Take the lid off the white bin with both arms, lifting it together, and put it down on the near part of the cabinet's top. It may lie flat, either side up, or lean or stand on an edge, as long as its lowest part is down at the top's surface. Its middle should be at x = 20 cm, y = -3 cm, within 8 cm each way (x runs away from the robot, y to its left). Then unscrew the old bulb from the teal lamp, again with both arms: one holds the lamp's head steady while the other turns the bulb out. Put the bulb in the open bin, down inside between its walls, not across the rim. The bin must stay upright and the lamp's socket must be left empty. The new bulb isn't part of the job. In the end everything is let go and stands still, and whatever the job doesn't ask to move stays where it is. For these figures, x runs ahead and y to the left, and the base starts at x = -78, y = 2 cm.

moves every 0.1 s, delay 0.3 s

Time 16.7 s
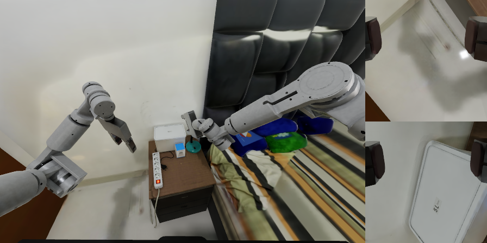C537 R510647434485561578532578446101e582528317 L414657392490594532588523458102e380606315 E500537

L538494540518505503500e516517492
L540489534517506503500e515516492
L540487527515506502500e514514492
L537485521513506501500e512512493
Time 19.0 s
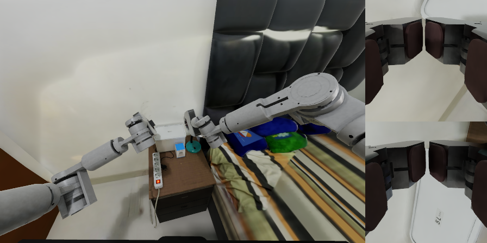C537 R512652440489565576525575439017e582535320 L444653429490568573551566445019e395617311 E500537

R500509508498502502500e504517506 L495506507497507509500e508501500
R500511507498502502500 L495506507498506508500e510504497
R501510509498503501500 L496511507497506508500
R501510509498503501500 L495509508497507510500
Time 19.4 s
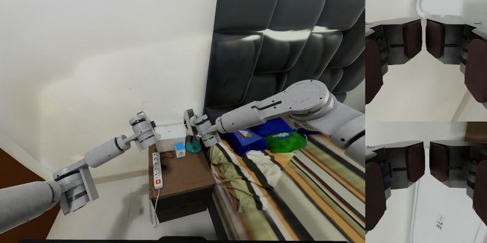C537 R511655442490566574522574437019e580540321 L443655432488569571536570438018e396615312 E500537

R499510509498502502500e500517504 L494507509498507509500
R500511509498502502500e501519504 L495508509498507509500e508501499
R500512507497502502500 L494508508498506509500e511503498
R501511508498502501500 L498510506498505507500
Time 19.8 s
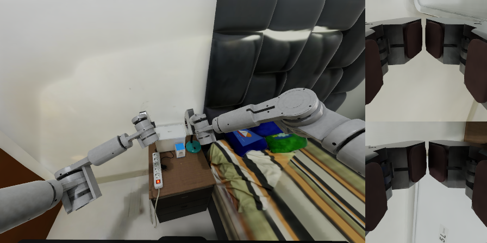C537 R512659446492568573518573434019e579546322 L443660435487570570521571432018e398615313 E500537

R499511509499502501500 L497510507498504506500
R498510506 L497507506498503504500
R498509505 L497506506e508505497
R498510506 L498509507500501501500e510508495
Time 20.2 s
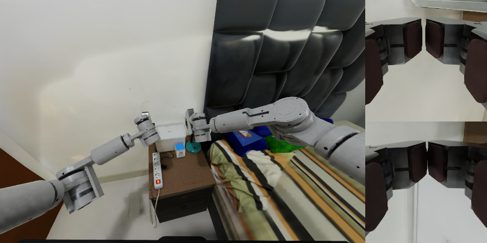C537 R513663451493569572515572432018e578552323 L439664438483571569507570429018e399615313 E500537

R498512506e497520500 L500514506
R498512506e497521500 L499512506
R498513505 L498509506
R497510505 L499509506
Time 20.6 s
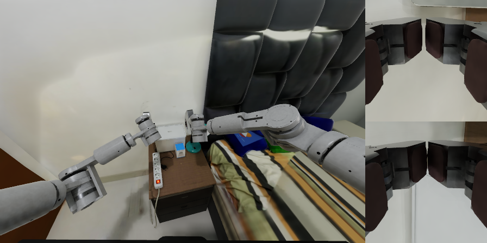C537 R512667453493569572515572432017e576558322 L439667441483571569504570429018e401615312 E500537

R495507503 L501507504
R494505501 L504504503
R493503499 L506502502e510500499
R492501498 L507501502e511500500
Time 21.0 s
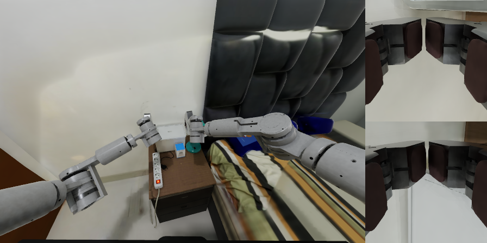C537 R512670456493570572515572432017e573564322 L438671444483571568504570429018e402615312 E500537

R493500499 L507500501
R494500500 L505500501
R496500499 L503499500
R497499498 L503498499
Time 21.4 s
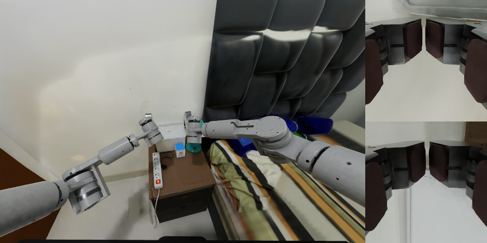C537 R511671456494569572515572432018e571566321 L439671444482571568504570428018e405615312 E500537

R498496496 L502495497
R499493495 L503493496
R499491494e511493505 L503491496
R499489494e512492505 L503489494
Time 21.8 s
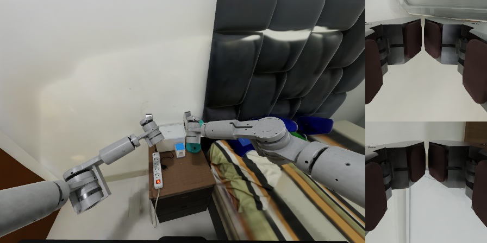C537 R511671455494570571515571431017e571565321 L439670444482571568503570428018e405615312 E500537

R499489493 L503488494
R499488493 L504488494
R499489494 L503489494
R499490495 L503489495
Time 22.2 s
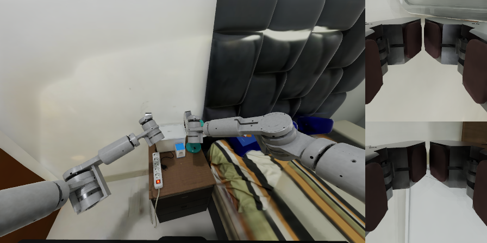C537 R511668452494570571515571431017e575562322 L440666441482571568503570428018e405615312 E500537

R499493496 L503492497
R498495497 L503495499
R498498499 L502498500
hold
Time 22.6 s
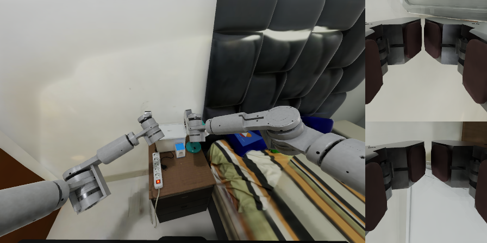C537 R511664450494570571515571431019e577558323 L440663439482571568504570428018e405615312 E500537

R498500499 L502499500
R498500499 L502499500
R498501499
R498500499 L502500500
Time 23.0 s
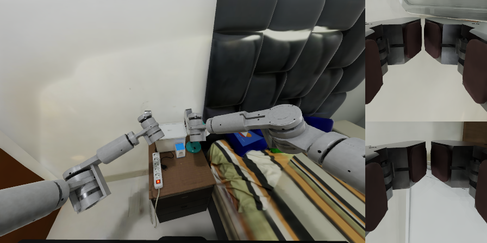C537 R512663450494570571515571431019e578557323 L440662439482571568503570428018e405614313 E500537

R497500499
R497500500
R498500500
R498500499 L502500500
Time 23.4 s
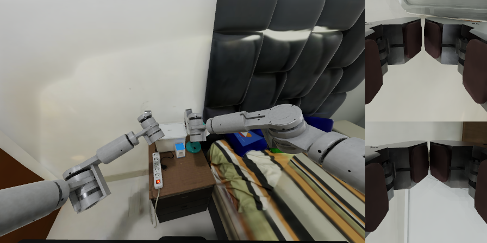C537 R512663450494570571515571431018e578557323 L441662439482571568503570428018e405614313 E500537

R497501499
R497501499
R498500499
R498500499
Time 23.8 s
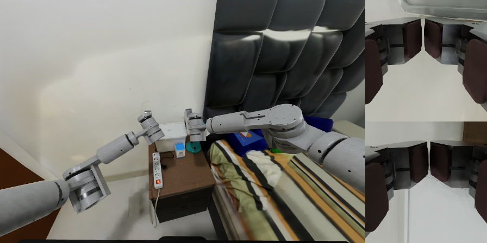C537 R512663450495570571515571431016e578557323 L441662439482571568503570428018e405614313 E500537

R498500499
R497500499
R498501499
R498501499 L502499501
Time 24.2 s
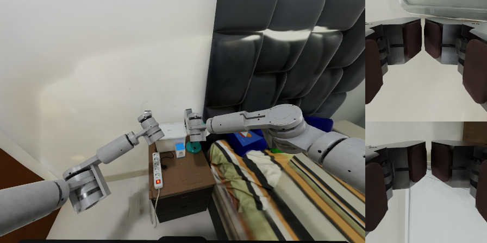C537 R512663450495570571515571431016e578557323 L441662439482571568503570428018e405614313 E500537

R498500500
R497500499
R497500499
R498500499
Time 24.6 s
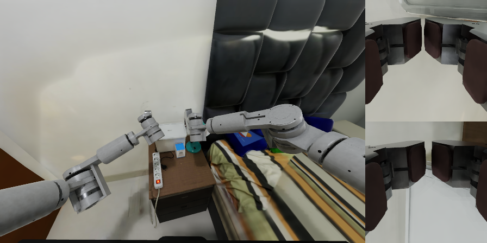C537 R512663450494570571515571431017e578557323 L441662439482571568503570428018e405614313 E500537

R498501499
R498501499
R497500499
R497500499
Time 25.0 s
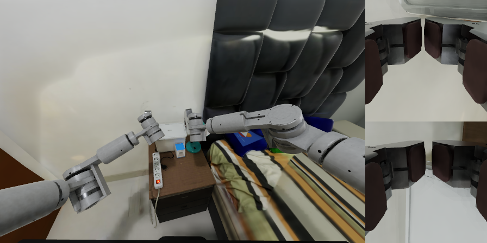C537 R512663450494570571515571431019e578557323 L441662439482571568503570428018e405614313 E500537

R498500500
R498500500
R497500499
R497501499
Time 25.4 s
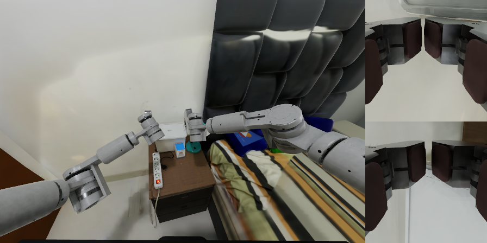C537 R512663450494570571515571431019e578557323 L441662439482571568503570428018e405614313 E500537

R498501499
R498500499
R497500499
R497501499
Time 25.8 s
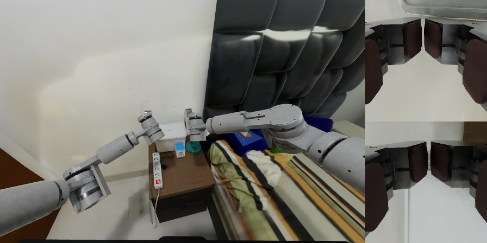C537 R512663450494570571515571431019e578557323 L441662439482571568504570428018e405614313 E500537

R498500499
R498500499
R498500499
R497501499
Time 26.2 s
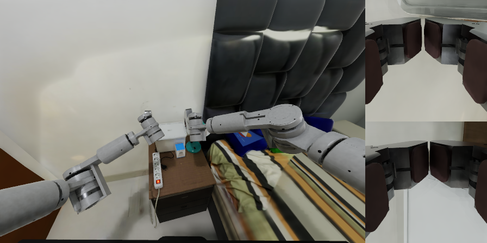C537 R512663450494570571515571431018e578557323 L441662439482571568504570428018e405614313 E500537

R498501500
R498500499
R498500499
R498501499
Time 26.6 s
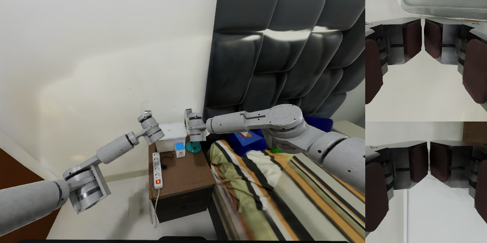C537 R512663450495570571515571431016e578557323 L441662439482571568504570428018e405614313 E500537

R497501499
R497500499
R498500499
R498500500
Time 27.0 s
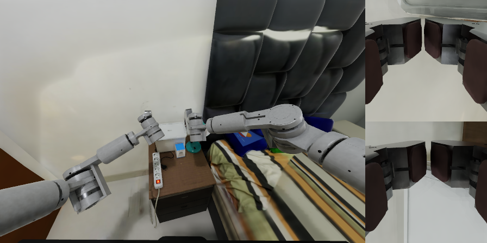C537 R512663450494570571515571431016e578557323 L441662439482571568504570428018e405614313 E500537

R497500499
R497500499
R498500499
R498501499
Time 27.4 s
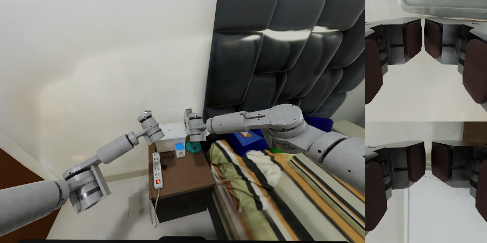C537 R512663450494570571515571431018e578557323 L441662439482571568504570428018e405614313 E500537

R498501499
R497500499
R498500500
R498501500
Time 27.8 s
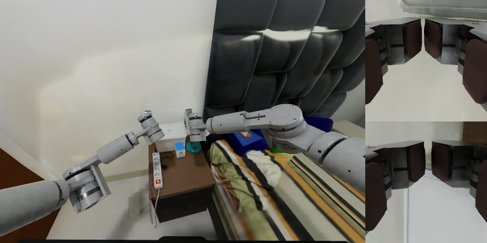C537 R512663450494570571515571431019e578557323 L441662439482571568504570428018e405614313 E500537

R497501499
R498500499
R498500499
R498500499
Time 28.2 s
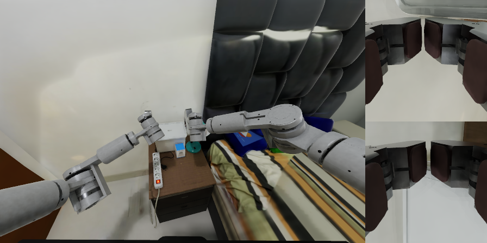C537 R512663450494570571515571431019e578557323 L441662439482571568504570428018e405614313 E500537

R498500499
R497500499
R498501499
R498500500
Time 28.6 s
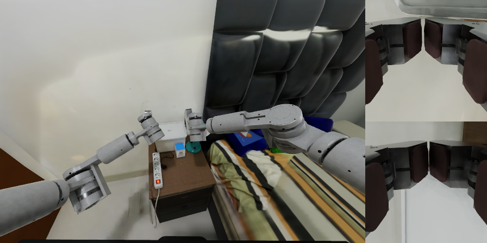C537 R512663450494570571515571431018e578557323 L441662439482571568504570428018e405614313 E500537

R497500500
R497500499
R498501499
R498500499
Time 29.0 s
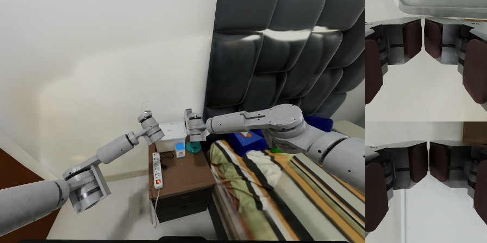C537 R512662450495570571515571431017e578557323 L441662439482571568504570428018e405614313 E500537

R498500499
R498501499
R498501499
R497500499
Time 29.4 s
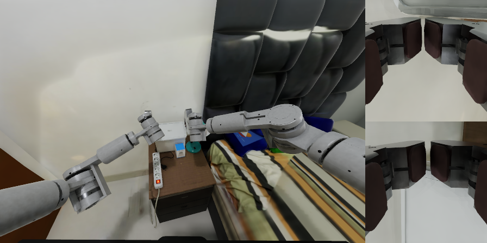C537 R512663450494570571515571431017e578557323 L441662439482571568504570428018e405614313 E500537

R497500499
R498500500
R498500500
R498501499
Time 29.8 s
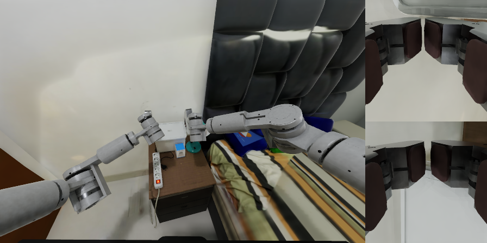C537 R512663450495570571515571431019e578557323 L441662439482571568504570428018e405614313 E500537

R497501499
R498500499
R498500499
R498500499
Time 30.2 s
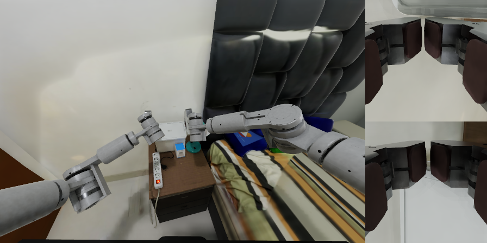C537 R512663450494570571515571431019e578557323 L441662439482571568504570428018e405614313 E500537

R498501499
R498501494499500501500 L502500495
R499500489 L503500490
R501499487 L504500489
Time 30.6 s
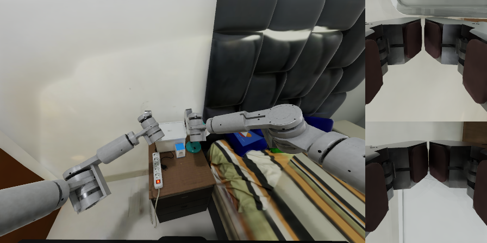C537 R512663450494570571515571431019e579556323 L441662439482571568504570428018e405615312 E500537

R501500486 L505500488
R501500486500501500500 L505500487
R501500486 L504500487
R500500486e510498503 L504500488500501500500
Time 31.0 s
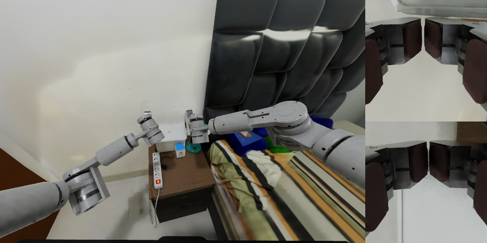C537 R513663445494570571514571431017e581554324 L441661435482571568504570428018e405617311 E500537

R500501486e511499503 L505500488
R500501485 L505500487
R501501485 L504500487e503511491
R501500485 L505500487e504512490
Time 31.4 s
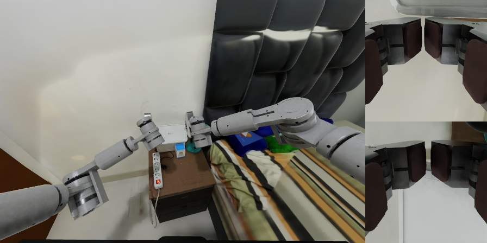C537 R514662440495570572513571431017e584551324 L442661429482571568503570428018e405619309 E500537

R501500485499501501500 L505501487500501499500
R501500485 L505501487
R500500488 L504500489
R500501488e506502502 L504500489
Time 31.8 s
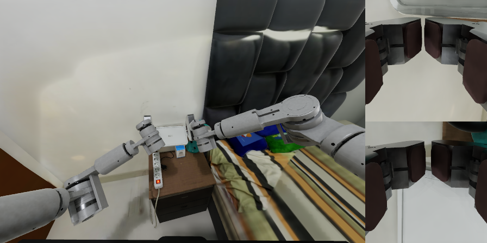C537 R515663434496570571512571431019e587549325 L444661424483571568502570428018e405622307 E500537

R501501486e506502502 L505500488
R501502485 L505501488e505511490
R501501485500501500500 L505501488500501499500e505511489
R501501484 L506501487
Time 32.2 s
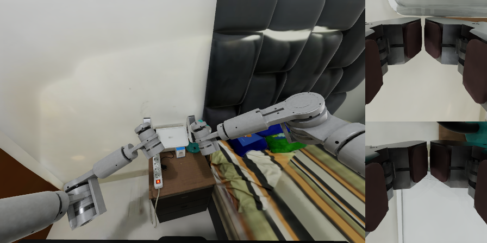C537 R516662429496570571512571431019e589548325 L444661419483571568502570428018e406625304 E500537

R500501485 L505501487
R500501488 L504501489
R502503488 L506501490501501500500
R504504487 L508503490e506509490
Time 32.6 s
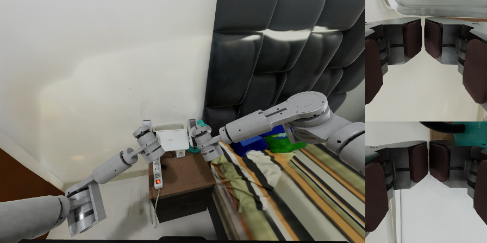C537 R517663422497570571511571431017e591547325 L445662414483571568502570428018e407628301 E500537

R504504486499501500500 L508504489500501499500e508510489
R504504487 L508504489
R503504487e505505502 L508504490500501499500
R504505486500501500500e505505502 L508504490
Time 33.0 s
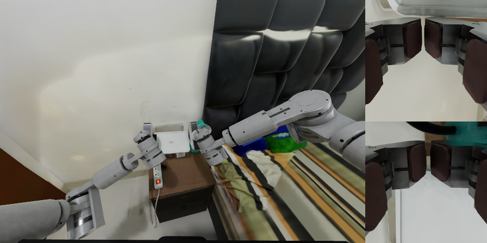C537 R519664418497570571511571430017e592547325 L448662409484570569501570429018e408631298 E500537

R503504489 L507503491
R503506490 L507504493500501500500e508507490
R506506490500501501500 L509506493e509508488
R507507489 L511508492500502499500
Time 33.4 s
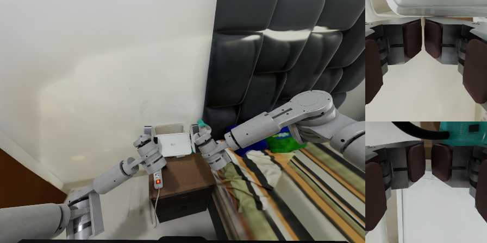C537 R521665413499570572510571431019e594547326 L449664405485571569500570429018e410634295 E500537

R507508489 L511507493
R507508489499501500500 L510506493
R506508489 L510506492500501499500
R506508489 L510507492e508507488
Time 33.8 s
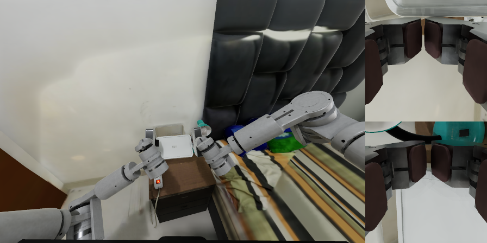C537 R524667410499569572509572431019e595548326 L453667402486571569498570429018e412636292 E500537

R504505492 L507504496e510506490
R504506493499501500500 L508505495500501499500
R505507491 L510506494
R507508490500501500500 L511507493500502500500
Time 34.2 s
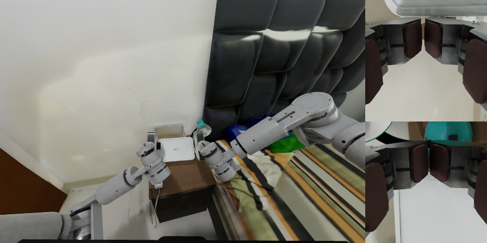C537 R527669406500570572509572431019e597549326 L456670399487571569498570428018e413638289 E500537

R507508490500502500500 L510507494
R507509489 L510507494e508505490
R506508489 L510507493500501499500e509506488
R507508490499501501500 L512507493
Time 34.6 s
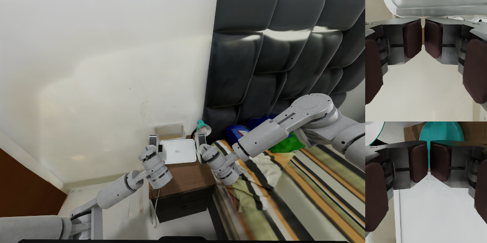C537 R531672403502569572507572431016e597550326 L459672397488571570496570429018e415640286 E500537

R505506493 L508505495
R505507492 L508505495500501500500
R506508491500501500500 L510507494
R507509490 L511507494500502499500e506505489
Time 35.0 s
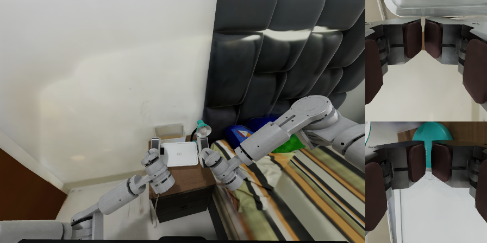C537 R534675399502570572506571430017e598552327 L462674395489571570496570429018e417642282 E500537

R506509489 L510507494e506506487
R507509489499501500500 L510508493
R507508490e498501500 L511508493500501500500
R507508490 L511507493
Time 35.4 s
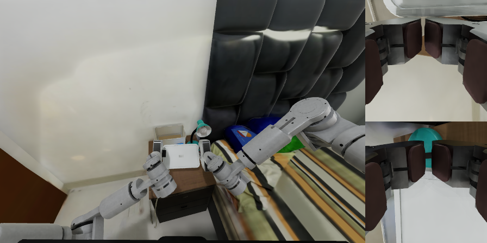C537 R537677395503569572505572431019e599553327 L465677392490571570494570429018e418643279 E500537

R504506493500501500500 L507504495
R504507494 L507506496
R504510493 L509509496500501499500e505505487
R506511492 L509510495e506506485
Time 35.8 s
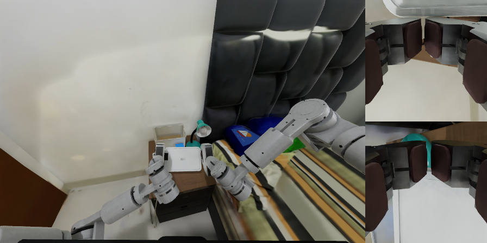C537 R540680392505569572504572430020e600555327 L468680390491571570493570429018e419644276 E500537

R506511492 L509511493
R506512492499501500500 L509510494500501500500
R506512492e496504500 L509510494
R503508494 L507507496
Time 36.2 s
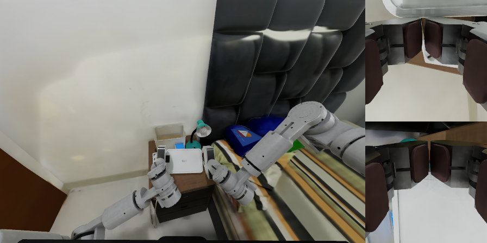C537 R543684389505569572504572430017e600557327 L471684388491571570493570429018e421646273 E500537

R503509495 L506509496500501499500
R503512495 L506511497e503504487
R504514495500501501500 L506513496e505504486
R503514495 L507514495
